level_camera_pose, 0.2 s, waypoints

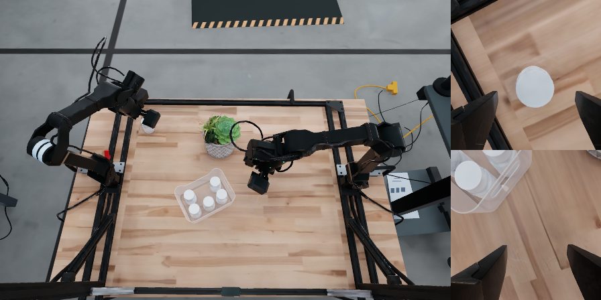R 112 908 330, -36 93 -2, 36 16 92, 47. L -319 941 574, 11 97 23, 90 0 -43, 62. Camera 1046, 1 91 42, 100 -1 0
R528727332464593498536516592047 L420735394511597523590500457062

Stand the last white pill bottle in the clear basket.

R528727332464593498535516592046 L421738394511597523590500456062
